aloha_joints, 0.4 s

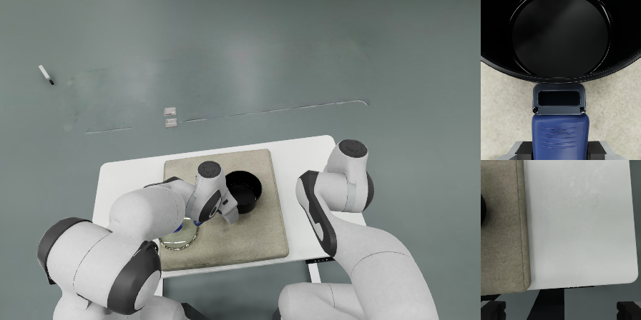R joints -5 -39 -7 -159 -5 120 37, 319 -316 300, -1 1 -100, 0 -100 -1, 78. L joints -11 -3 -17 -153 -1 149 66, 369 55 158, 0 1 -100, -75 -66 -1, 34. Camera -83 -38 1177, 54 0 -84, -4 -100 -2
[-0.194, -0.060, -0.304, -2.667, -0.013, 2.609, 1.152, 0.44, -0.085, -0.677, -0.127, -2.777, -0.081, 2.086, 0.647, 1.00]

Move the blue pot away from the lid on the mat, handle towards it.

[-0.209, 0.024, -0.311, -2.609, 0.013, 2.631, 1.492, 0.00, -0.096, -0.707, -0.129, -2.794, -0.098, 2.079, 0.634, 1.00]
